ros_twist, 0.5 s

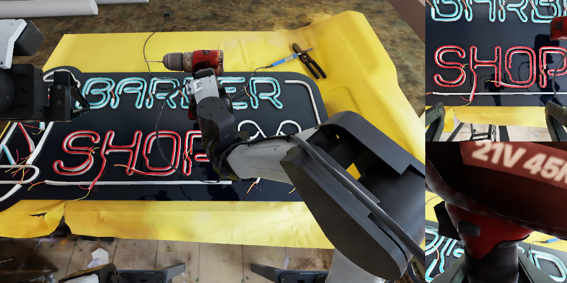R 469 27 171, 100 7 -4, 8 -96 25, 39. L 281 279 311, 47 0 -88, 2 -100 1, 98. Camera 72 13 558, 50 1 -87, 0 -100 -1

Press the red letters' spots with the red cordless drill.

right_twist: {linear: {x: 0.000, y: 0.000, z: 0.001}, angular: {x: 0.00, y: 0.00, z: 0.00}}
right_gripper: {position: 0.000}
left_twist: {linear: {x: 0.000, y: 0.000, z: 0.000}, angular: {x: 0.00, y: 0.00, z: 0.00}}
left_gripper: {position: 0.098}
